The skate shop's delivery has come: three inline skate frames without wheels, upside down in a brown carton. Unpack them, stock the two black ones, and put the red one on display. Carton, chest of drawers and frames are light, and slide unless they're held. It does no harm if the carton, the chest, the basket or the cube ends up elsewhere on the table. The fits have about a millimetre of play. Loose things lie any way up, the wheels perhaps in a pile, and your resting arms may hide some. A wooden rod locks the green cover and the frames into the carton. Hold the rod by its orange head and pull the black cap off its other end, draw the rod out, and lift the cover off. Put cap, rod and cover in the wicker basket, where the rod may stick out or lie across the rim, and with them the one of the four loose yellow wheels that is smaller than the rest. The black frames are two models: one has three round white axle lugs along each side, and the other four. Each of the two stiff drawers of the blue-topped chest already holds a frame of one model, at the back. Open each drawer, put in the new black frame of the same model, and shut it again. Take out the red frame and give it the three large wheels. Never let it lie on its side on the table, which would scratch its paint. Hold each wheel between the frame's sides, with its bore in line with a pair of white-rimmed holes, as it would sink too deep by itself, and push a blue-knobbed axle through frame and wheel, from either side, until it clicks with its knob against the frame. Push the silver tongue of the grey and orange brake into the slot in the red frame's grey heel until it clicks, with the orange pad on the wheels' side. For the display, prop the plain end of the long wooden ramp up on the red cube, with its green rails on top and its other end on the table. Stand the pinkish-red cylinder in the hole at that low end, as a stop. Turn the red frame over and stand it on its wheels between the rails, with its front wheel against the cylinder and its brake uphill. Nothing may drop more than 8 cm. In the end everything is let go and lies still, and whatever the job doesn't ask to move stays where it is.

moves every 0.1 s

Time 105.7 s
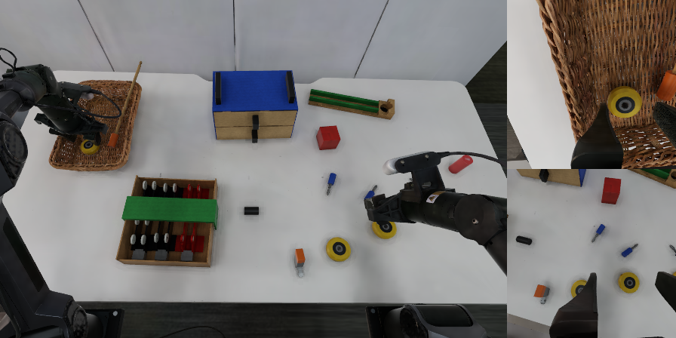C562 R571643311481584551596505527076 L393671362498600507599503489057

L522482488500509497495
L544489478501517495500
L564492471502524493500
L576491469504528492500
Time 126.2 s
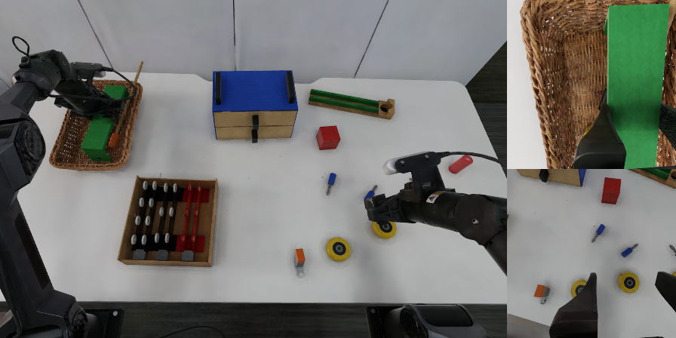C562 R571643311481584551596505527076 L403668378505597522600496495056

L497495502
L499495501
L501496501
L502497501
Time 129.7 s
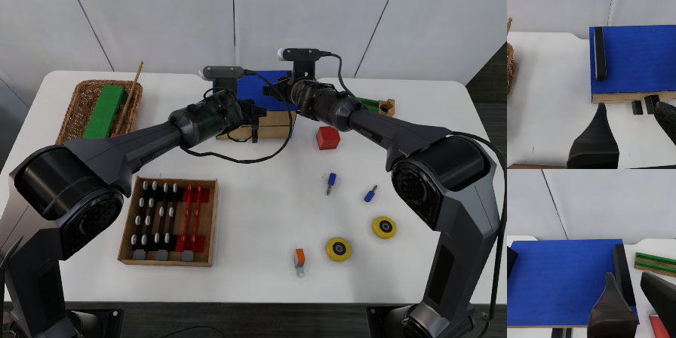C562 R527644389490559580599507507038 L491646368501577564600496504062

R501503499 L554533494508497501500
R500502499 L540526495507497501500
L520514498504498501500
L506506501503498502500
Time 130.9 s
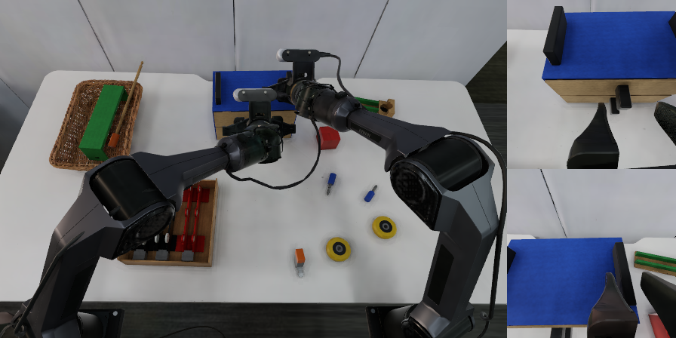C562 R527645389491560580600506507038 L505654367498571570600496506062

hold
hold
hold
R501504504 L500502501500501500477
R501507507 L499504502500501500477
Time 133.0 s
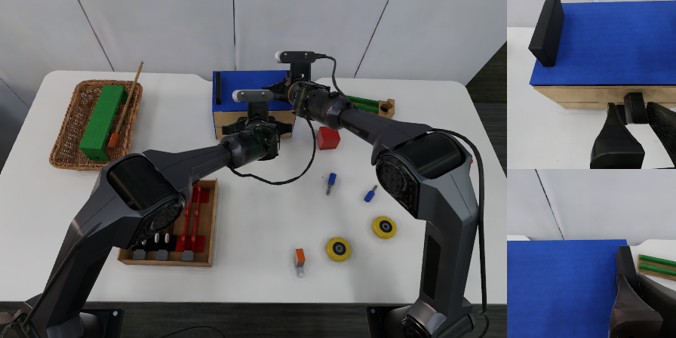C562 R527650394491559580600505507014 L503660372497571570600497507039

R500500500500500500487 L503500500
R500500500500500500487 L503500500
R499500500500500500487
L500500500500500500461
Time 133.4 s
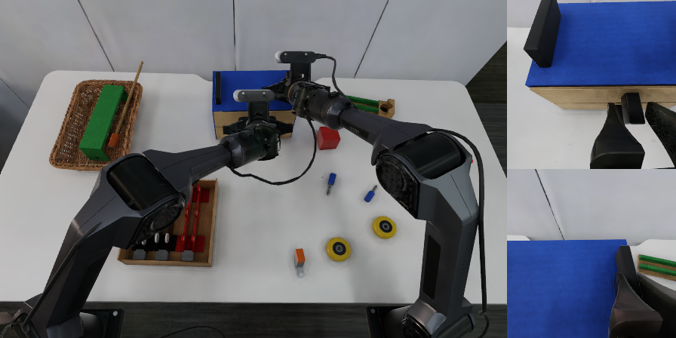C562 R527650394491559580600505507014 L504660372498571570600497506031

L500500500500500500462
L500500500500500500477
L501500500500500500485
L500500500500500500485
L500500500500500500485
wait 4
L500500498
L500500496
L500500491
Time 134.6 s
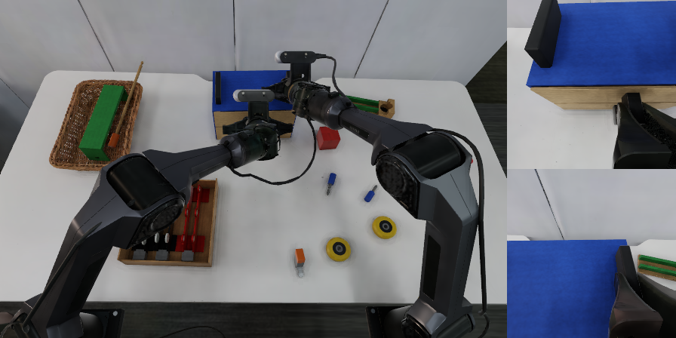C562 R527650394491559580600505507014 L504660372498571570600497506016

L499501486
L499501475
L500502466
L501502460
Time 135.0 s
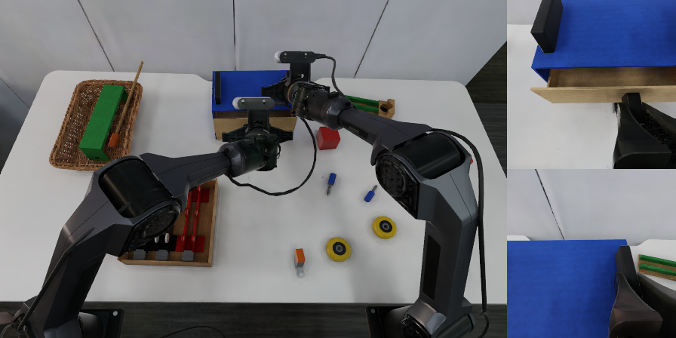C562 R527650394491559580600505507014 L504660365498571571600497505016

L501502457
L502502455
L502503454
L501503454
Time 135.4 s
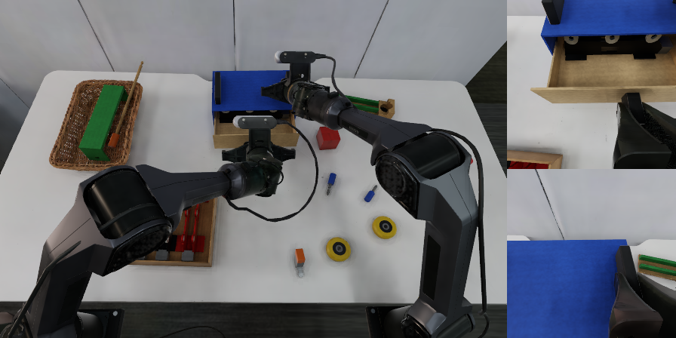C562 R527650394491559580600505507014 L505660353499571571600497505016

L501503455499499500490
L501502463
L501502471
L501502480
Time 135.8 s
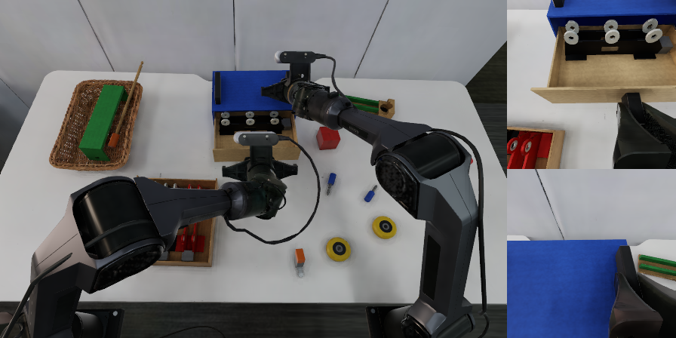C562 R527650394491559580600505507014 L505660344498571571600497506016

L500502486
L500502489
L500502490
L500502491
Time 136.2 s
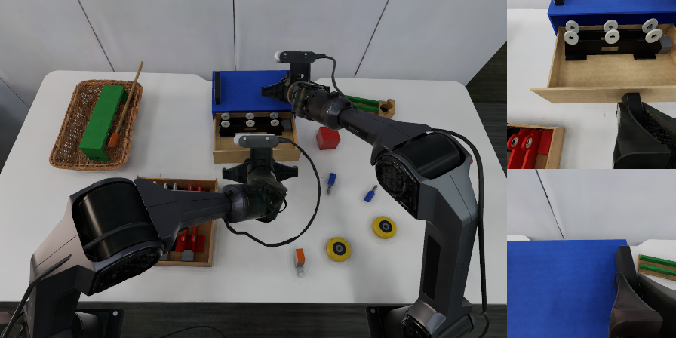C562 R527650394491559580600505507014 L506660343498571571600497506016

L500502491
L500501492
L500501495
L500501495
L500501495
L500501495
L501501496
L501501496
L501501496
L501501496
L501501496
L501501496
L501501496
L501501496
L501501496499500500522
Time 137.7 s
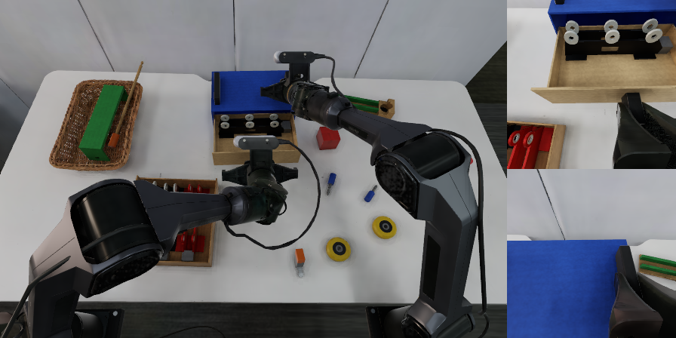C562 R527650394491559580600505507014 L505660342498571571600497506018

L501501496499500500522
L501501497499500500516
L498497506
L496496509
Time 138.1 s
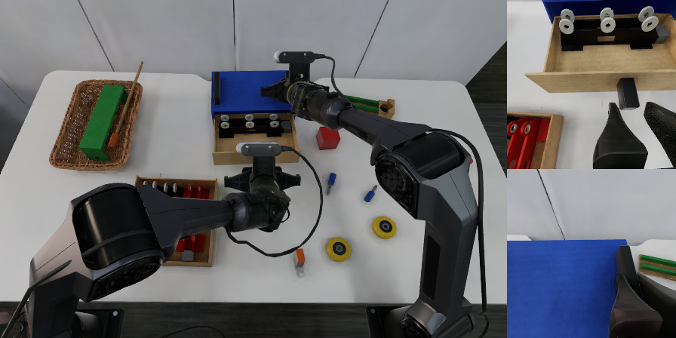C562 R527650394491559580600505507014 L507662338499572569600497505036

L497496508
L498496507
L500492500
L501489493
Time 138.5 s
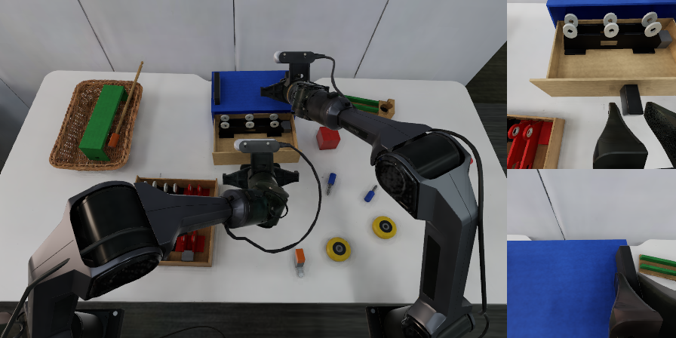C562 R527650394491559580600505507014 L506660340498572570600496506036

L499485488
L499485483
L486491478496501501506
L474496475493502502506
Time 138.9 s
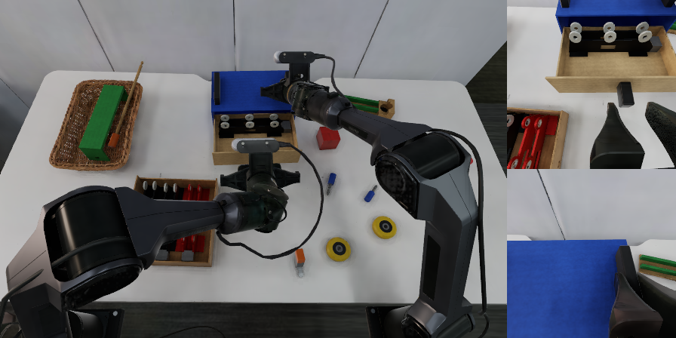C562 R527650394491559580600505507014 L504655335499572569600496506040

L455506466487502502500
L444514459483503501500
L436520455481503500500
L434522454480503500500
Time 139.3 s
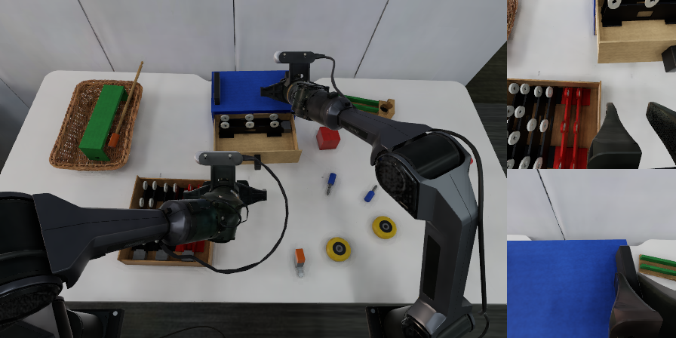C562 R527650394491559580600505507014 L485657321499583555600498505042

L435522454480504500500
L436521453480504499500
L437520454480504499500
L438520454480504499500
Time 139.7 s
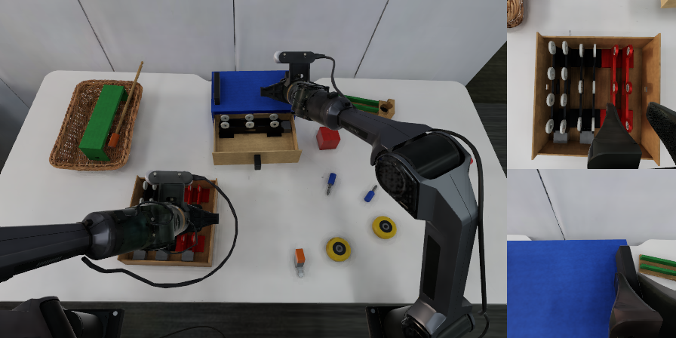C562 R527650394491559580600505507014 L462663306500594535600499503042

L451516462484504499500
L464513470488503499500
L483507484494502498500
L494504492497502498500
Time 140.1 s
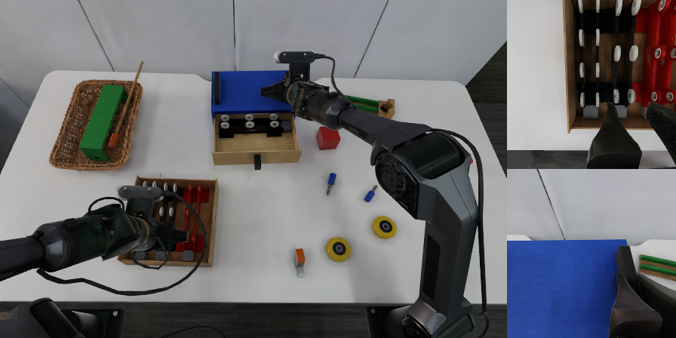C562 R527650394491559580600505507014 L450667297501597522600499501042

L500502497
L502502499
L501503498
L501502499
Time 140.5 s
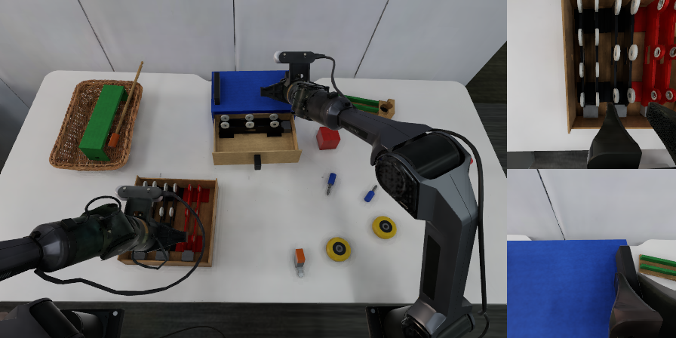C562 R527650394491559580600505507014 L450667296502597522600497500042

L501502499
L500502499
hold
hold
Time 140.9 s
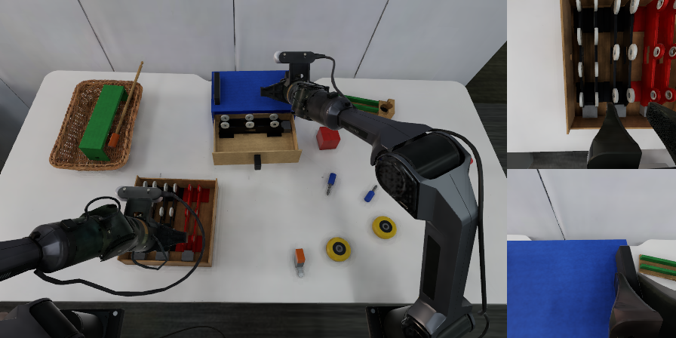C562 R527650394491559580600505507014 L450667296503597522600497500042

hold
hold
L500504500
L501507501
L501512503
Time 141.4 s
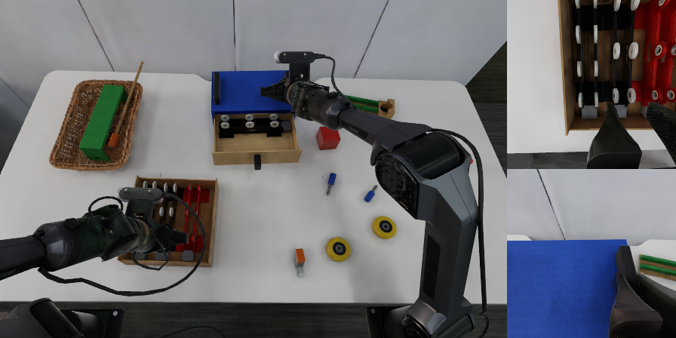C562 R527650394491559580600505507014 L451669296503598521600497500042

L501514505501500500500
L501513505
L501511505
L500510504
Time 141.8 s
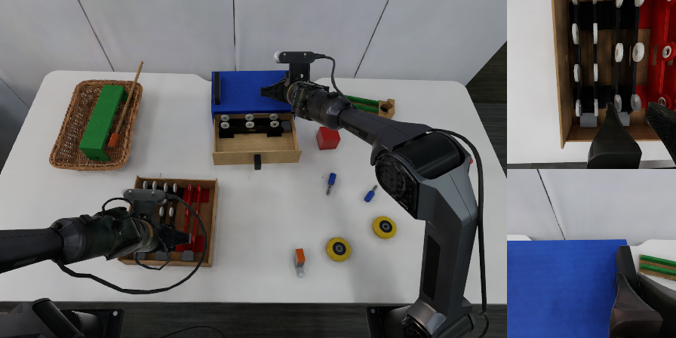C562 R527650394491559580600505507014 L451673298503597522600497500042

L500509503
L500509503
L500506502
L500505502
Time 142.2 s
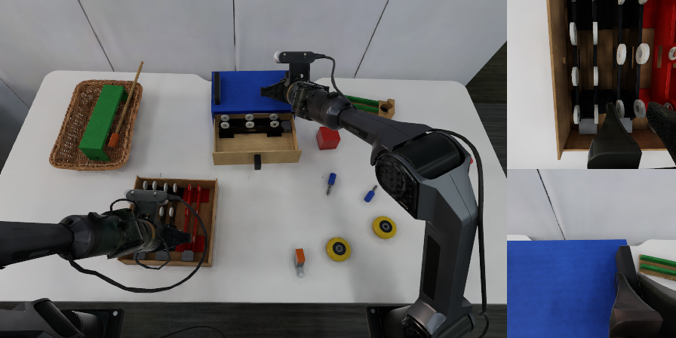C562 R527650394491559580600505507014 L451676298503597522600497500042

L499506502
L499505501
L499503501
hold
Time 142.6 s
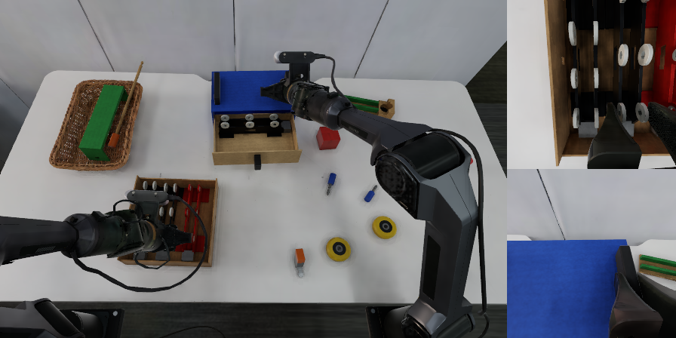C562 R527650394491559580600505507014 L451677299503597523600497500042

hold
L499500500500499500460
L499500500500500500460
L499500500500500500474
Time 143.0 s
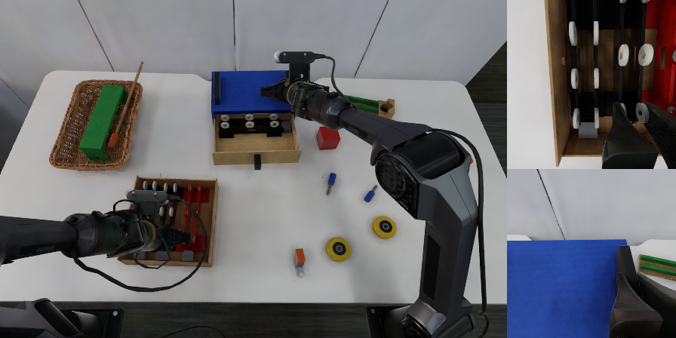C562 R527650394491559580600505507014 L451677299503597523600496500027

L499500500500500500474
L499500500500500500474
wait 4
L499494500
L499488500
L500476500
L501465501
